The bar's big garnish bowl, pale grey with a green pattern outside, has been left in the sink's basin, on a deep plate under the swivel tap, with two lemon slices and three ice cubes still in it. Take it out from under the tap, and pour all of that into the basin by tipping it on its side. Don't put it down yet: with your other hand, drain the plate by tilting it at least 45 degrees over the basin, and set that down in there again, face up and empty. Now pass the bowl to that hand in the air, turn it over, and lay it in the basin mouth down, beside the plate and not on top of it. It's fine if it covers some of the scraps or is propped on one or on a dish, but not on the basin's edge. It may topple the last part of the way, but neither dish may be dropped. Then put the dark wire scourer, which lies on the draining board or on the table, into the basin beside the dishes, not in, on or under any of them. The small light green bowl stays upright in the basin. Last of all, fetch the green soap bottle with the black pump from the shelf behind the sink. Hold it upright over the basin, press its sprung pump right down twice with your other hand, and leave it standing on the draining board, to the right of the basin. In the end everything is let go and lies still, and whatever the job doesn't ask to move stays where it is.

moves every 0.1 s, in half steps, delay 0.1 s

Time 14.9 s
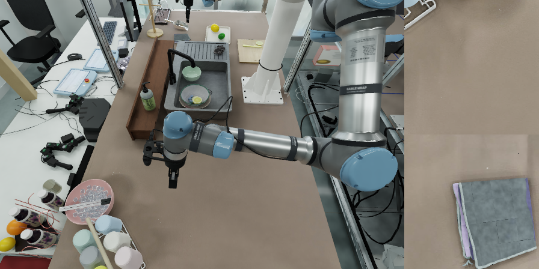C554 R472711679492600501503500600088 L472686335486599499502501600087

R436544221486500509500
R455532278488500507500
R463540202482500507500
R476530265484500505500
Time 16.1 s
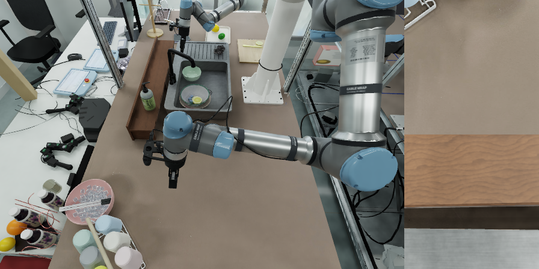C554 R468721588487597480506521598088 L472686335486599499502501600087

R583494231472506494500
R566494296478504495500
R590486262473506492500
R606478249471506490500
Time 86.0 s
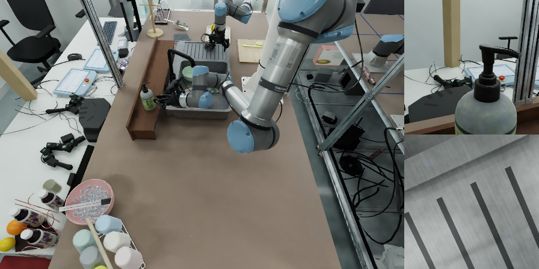C554 R536729608504600509411500546087 L437701455414534539542500591030

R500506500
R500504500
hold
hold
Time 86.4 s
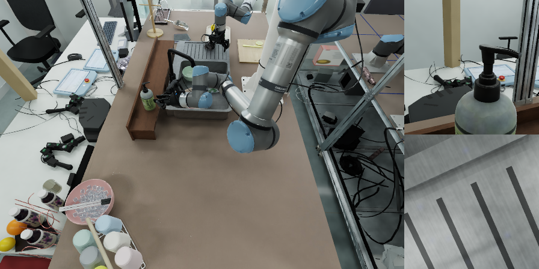C554 R536729608504600509411500546087 L437701455414534539542500591030

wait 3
R500488500
R500476500
R500464500
R500454500
R500450500
R500448500
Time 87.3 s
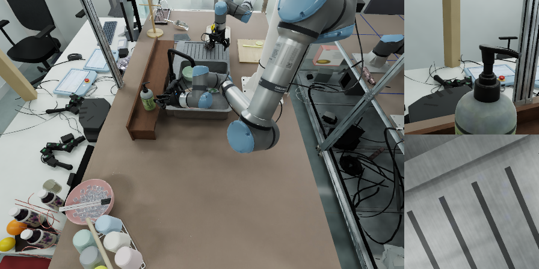C554 R536726609504600509411500546087 L437701455414534539542500591030

R500450500
R496452502
R494456502
R490462507498502500500
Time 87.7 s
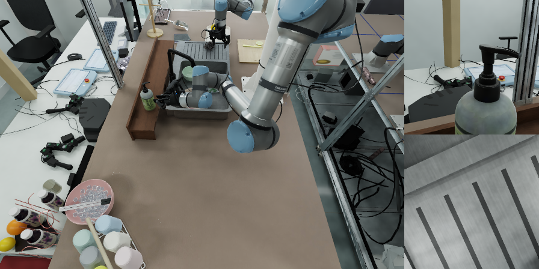C554 R536721609504600509411500546087 L437701455414534539542500591030

R485468511
R477478517496504502500
R471486524
R468492528496504502500
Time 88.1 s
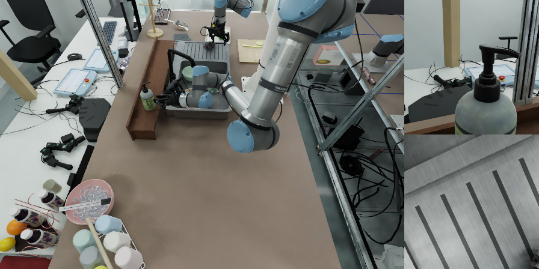C554 R534717610504600508412500547087 L437701455414534539542500591030

R464496530494504502500
R464498530496504502500
R464500530494504502500
R464500532496504502500
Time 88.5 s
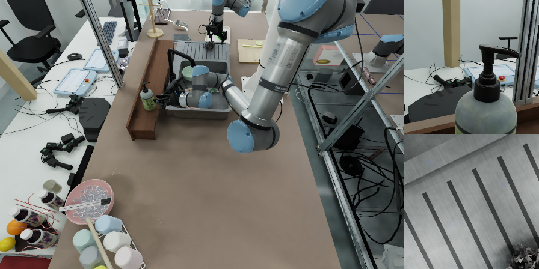C554 R530716613503600506412500548087 L437701455414534539542500591030

R462502532494504502500
R462502532494504502500
R462502532494504502500
R462502534496504502500
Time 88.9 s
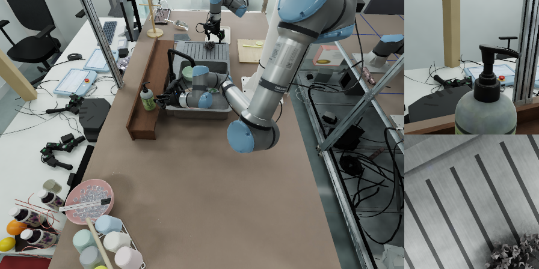C554 R525717617502600503413500550087 L437701455414534539542500591030

R464502532496504502500
R466504530
R468506528496504502500
R471514524
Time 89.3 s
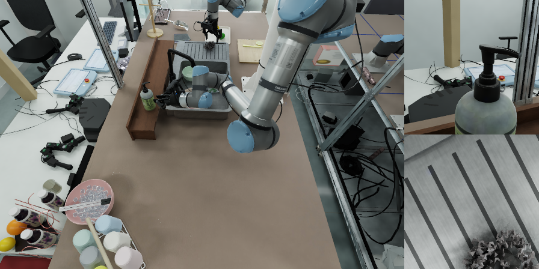C554 R521717620501600502414500551087 L437701455414534539542500591030

R475520521
R483524515
R489528511
R494528506
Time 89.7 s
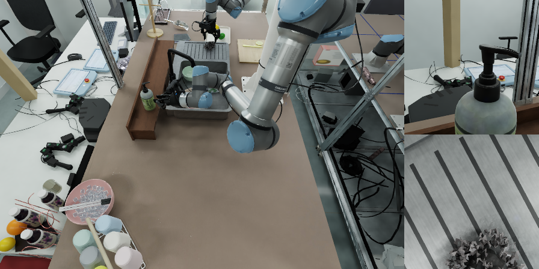C554 R518719622501600501414500552087 L437701455414534539542500591030

R496528504
R500526502
R500524502
R500522502
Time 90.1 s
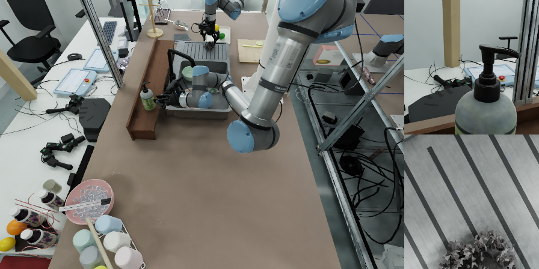C554 R518723623501600501414500552087 L437701455414534539542500591030

R500520502
R500518502
R500516502
R500514502
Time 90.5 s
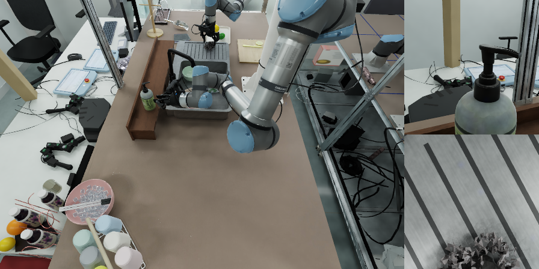C554 R518725623501600501414500552087 L437701455414534539542500591030

R500512502
R500512502
R500510500
R500510500
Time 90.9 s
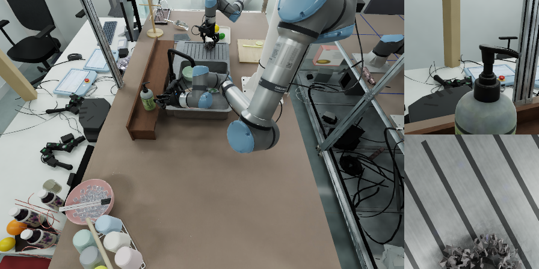C554 R518727623501600501414500552087 L437701455414534539542500591030

R500508500
R500508500
R500508500
R500508500
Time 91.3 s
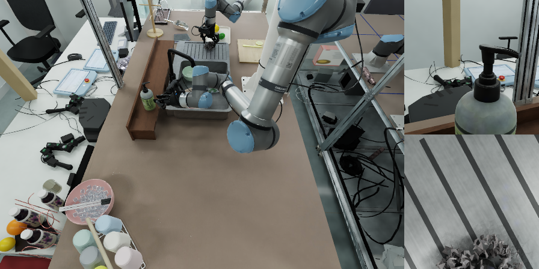C554 R518728623501600501414500552087 L437701455414534539542500591030

R500508500
R500508500
R500508500
R500508500
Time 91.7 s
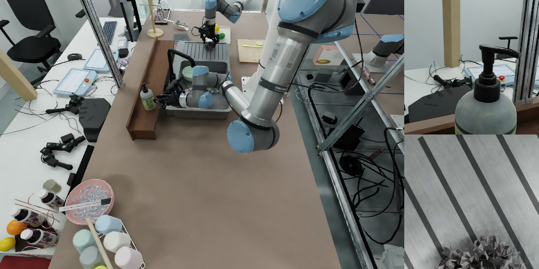C554 R518729623501600501414500552087 L437701455414534539542500591030

R500506500
R500504500
hold
hold
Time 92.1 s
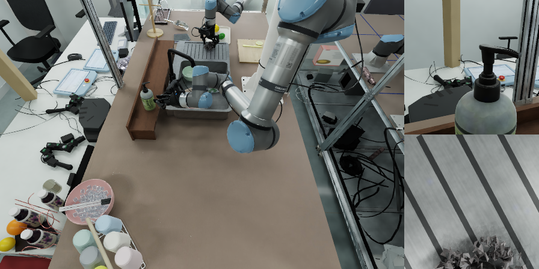C554 R518729623501600501414500552087 L437701455414534539542500591030

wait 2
R500500500498500502460
R500500500498500502460
R500500500500500502460
hold
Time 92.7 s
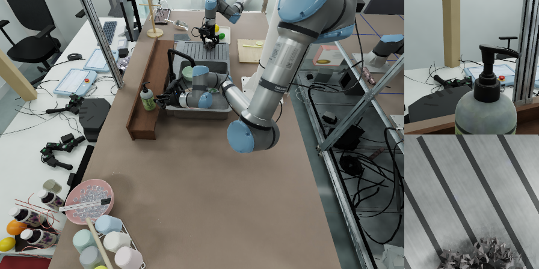C554 R518730623500600500414500552080 L437701455414534539542500591030

R502500500500500500460
R502500500500500500460
R502500500500500498460
R500500500500500500460
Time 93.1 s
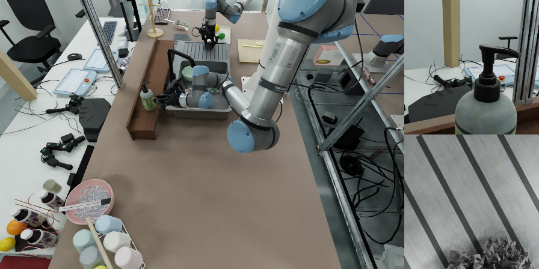C554 R518730623500600500414500552056 L437701455414534539542500591030

R500500500500500500460
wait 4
R500486500
R500474500
R500464500
R500456500
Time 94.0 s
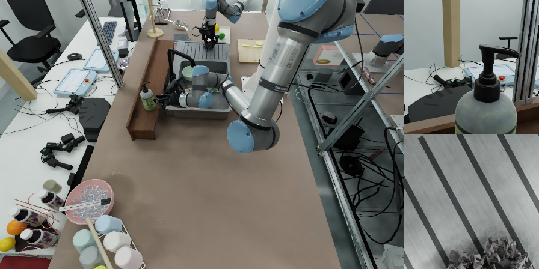C554 R518728623500600500414500552056 L437701455414534539542500591030

R500454500
R500452500
R500450502
R500450502
